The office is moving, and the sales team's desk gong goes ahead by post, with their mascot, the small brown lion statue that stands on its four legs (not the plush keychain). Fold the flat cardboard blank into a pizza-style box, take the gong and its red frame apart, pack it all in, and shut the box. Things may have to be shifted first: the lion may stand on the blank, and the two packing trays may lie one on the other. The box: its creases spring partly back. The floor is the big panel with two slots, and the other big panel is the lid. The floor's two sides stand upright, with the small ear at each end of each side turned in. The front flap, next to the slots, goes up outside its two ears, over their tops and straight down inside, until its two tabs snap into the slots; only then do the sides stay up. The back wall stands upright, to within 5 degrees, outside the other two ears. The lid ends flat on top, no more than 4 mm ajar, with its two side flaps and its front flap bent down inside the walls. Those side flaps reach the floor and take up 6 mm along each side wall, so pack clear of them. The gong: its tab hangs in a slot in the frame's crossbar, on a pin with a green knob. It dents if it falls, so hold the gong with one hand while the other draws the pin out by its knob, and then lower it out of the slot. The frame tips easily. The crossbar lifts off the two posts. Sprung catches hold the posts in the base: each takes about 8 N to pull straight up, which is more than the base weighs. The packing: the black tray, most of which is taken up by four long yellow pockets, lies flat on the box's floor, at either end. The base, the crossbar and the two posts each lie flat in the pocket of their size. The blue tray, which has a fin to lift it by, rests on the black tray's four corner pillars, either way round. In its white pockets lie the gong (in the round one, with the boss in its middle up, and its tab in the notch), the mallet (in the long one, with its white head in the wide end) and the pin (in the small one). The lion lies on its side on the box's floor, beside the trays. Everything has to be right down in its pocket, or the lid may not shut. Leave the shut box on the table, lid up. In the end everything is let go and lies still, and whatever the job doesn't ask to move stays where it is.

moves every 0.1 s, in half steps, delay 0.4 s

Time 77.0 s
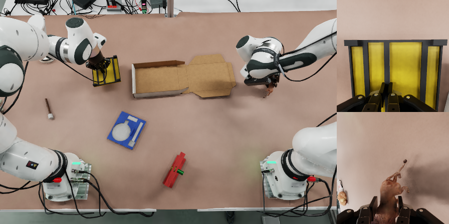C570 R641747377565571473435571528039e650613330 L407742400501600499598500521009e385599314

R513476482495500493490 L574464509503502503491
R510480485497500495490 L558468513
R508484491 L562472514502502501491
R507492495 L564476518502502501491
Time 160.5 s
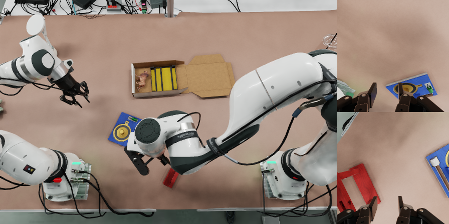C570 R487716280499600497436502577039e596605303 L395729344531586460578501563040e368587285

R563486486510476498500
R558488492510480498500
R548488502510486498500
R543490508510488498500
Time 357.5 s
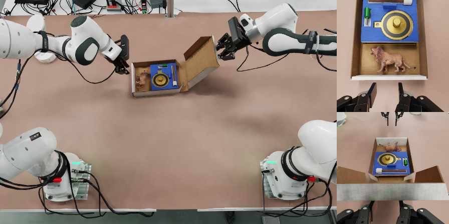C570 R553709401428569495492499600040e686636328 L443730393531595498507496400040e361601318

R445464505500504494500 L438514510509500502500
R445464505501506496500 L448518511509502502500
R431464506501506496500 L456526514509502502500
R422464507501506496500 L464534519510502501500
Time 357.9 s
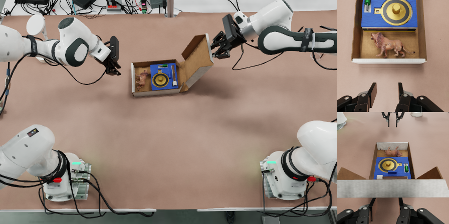C570 R546705400429570494492500600040e681634330 L432731392532595498507496400040e356600315

R435470510501506496500 L480526523510502501500
R430476510503506497500 L496514523508502499500
R427482513503506497500 L510502525508504499500
R439486515503508497500 L516494527508504499500
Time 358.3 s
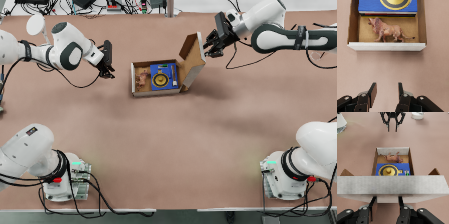C570 R537701399429570493491500600040e676632333 L423735390531595498508495400040e354600314

R439490515501508496500e430464508 L516492527510504498500
R444492518501508496500 L515492529508504499500
R450494517503508497500 L512494529508504499500
R457494518503508497500 L511494523507502498500
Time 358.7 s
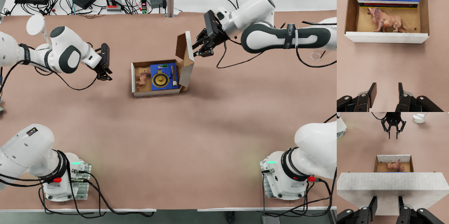C570 R525698398429570493491500600040e667630337 L420739390530595499509496400040e353600315

R473492519503508497500 L510496519
R481494518503506497500 L508496512
R486494519503506497500 L505498507
R487494518501508498500
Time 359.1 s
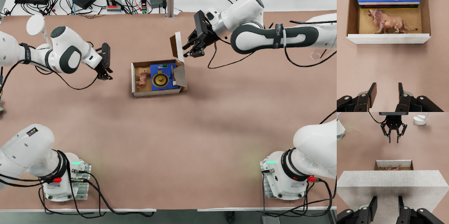C570 R515698397429570493491501600040e660629340 L420739391530595501506499400040e353601315

R486494517501508498500
R484494515501508498500
R484494515501506498500
R487494515503506497500
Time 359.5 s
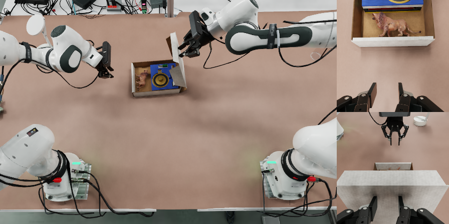C570 R511698397429571493491500600040e656629341 L422738393531595502506500400040e353601316

R491494516503506497500
R497494516501508498500
R502492515501508498500
R507492517501508498500
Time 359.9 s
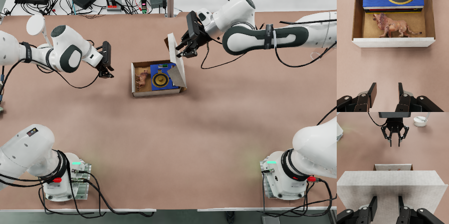C570 R508699397429570493491501600040e654630342 L422738394531595502507500400040e352602316

R507492517503506497500
R507494517503506497500
R507494514503506497500
R505496510
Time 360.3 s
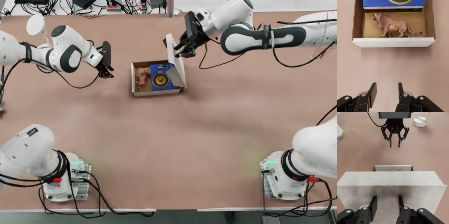C570 R507699397429570493491501600040e652630342 L422738394531595502507500400040e352602316

R502498504
hold
R498504496
R498504496
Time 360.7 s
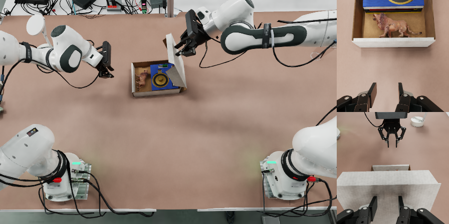C570 R508698399429571495493500600040e652628341 L422738394531595502507500400040e352602316

R500504497
R500502497
hold
R498500496
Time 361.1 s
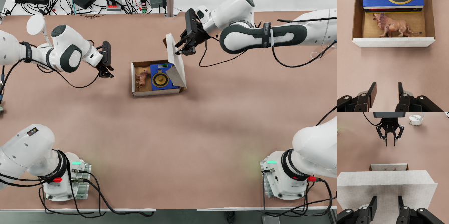C570 R508697400431572497494499600040e650626340 L422738394531595502507500400040e352602316

R498500496
R498500496
R480506493
R464510490
R435520486
R414528486499496502500
R422524492
R415528500
